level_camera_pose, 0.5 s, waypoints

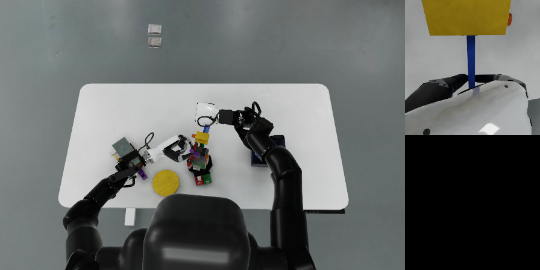R 1 1090 535, 4 98 20, -97 -1 26, 7, tips -20 121 199, -21 156 219, -32 110 174, -53 115 167, -72 125 156. L -58 1037 381, 94 -16 -31, 32 5 95, 13, tips 30 117 189, 33 168 199, 39 126 149, 60 131 142, 82 135 135. Camera 1221, -2 92 40, 100 2 0
R500773384504598520403499526007t500500500i500500500m500500500r500500500l500500500 L486759345594484469532505595013t500500500i500500500m500500500r500500500l500500500

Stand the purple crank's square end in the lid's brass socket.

R500773384504598520404499527000t500499500i500501500 L486761345594484470531505595000i500501500
